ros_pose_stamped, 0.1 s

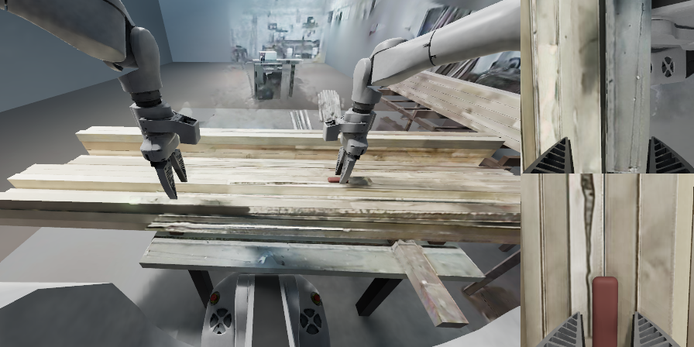R 325 -267 958, 0 0 -100, 100 -4 0, 43. L 197 265 1016, 0 -1 -100, -100 4 0, 66. Base. Camera -230 25 1377, 81 0 -59, 0 -100 0
right_pose: {position: {x: 0.3253, y: -0.2674, z: 0.9579}, orientation: {x: 0.720, y: 0.694, z: 0.000, w: 0.003}}
right_gripper: {position: 0.0430}
left_pose: {position: {x: 0.1970, y: 0.2652, z: 1.0157}, orientation: {x: 0.692, y: -0.722, z: 0.003, w: 0.000}}
left_gripper: {position: 0.0663}
base: {forward: 0.0000, left: 0.0000, turn_left: 0.000}

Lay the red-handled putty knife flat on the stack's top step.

right_pose: {position: {x: 0.3255, y: -0.2677, z: 0.9625}, orientation: {x: 0.720, y: 0.694, z: 0.000, w: 0.003}}
right_gripper: {position: 0.0506}
left_pose: {position: {x: 0.1973, y: 0.2652, z: 1.0158}, orientation: {x: 0.692, y: -0.722, z: 0.004, w: 0.000}}
left_gripper: {position: 0.0685}
